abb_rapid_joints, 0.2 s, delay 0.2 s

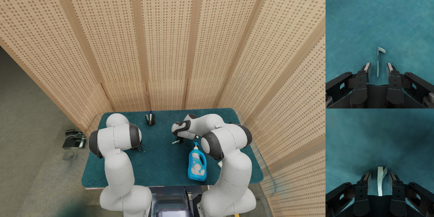R joints 9 23 11 -133 26 152 18, 470 -51 25, -10 26 -96, -93 -37 0, 36. L joints 0 21 15 -136 -39 126 124, 397 281 25, -23 -50 -83, -86 51 -7, 30. Camera -89 46 1147, 63 4 -77, 3 -100 -2
T_ROB_R: MoveAbsJ [8.5,22.9,10.7,-132.7,26.3,151.8,18.1], vmax, fine, tool0;
T_ROB_R: g_MoveTo 35.9;
T_ROB_L: MoveAbsJ [-0.1,20.8,15.3,-136.4,-38.5,125.9,123.7], vmax, fine, tool0;
T_ROB_L: g_MoveTo 30.2;

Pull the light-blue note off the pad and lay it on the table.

T_ROB_R: MoveAbsJ [8.2,18.5,9.9,-133.6,25.2,148.0,18.7], vmax, fine, tool0;
T_ROB_R: g_MoveTo 48.4;
T_ROB_L: MoveAbsJ [-0.6,17.9,17.9,-135.2,-35.7,122.3,121.8], vmax, fine, tool0;
T_ROB_L: g_MoveTo 43.3;
